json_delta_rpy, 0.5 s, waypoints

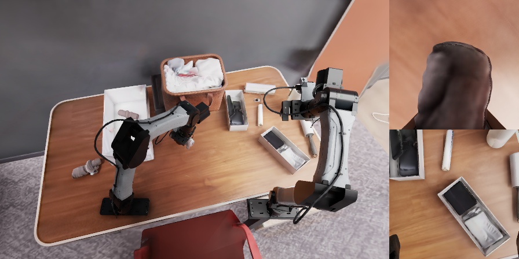R 275 -347 306, 46 3 -89, 1 -100 -2, 98. L 288 85 81, 11 23 -97, 87 -50 -2, 41. Camera -183 7 956, 51 2 -86, 1 -100 -1

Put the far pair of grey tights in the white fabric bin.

{"left": {"position": {"x": -6.0, "y": -0.1, "z": 20.0}, "rotation": {"roll": -0.8, "pitch": -0.9, "yaw": 0.6}, "grip": 0.00}}
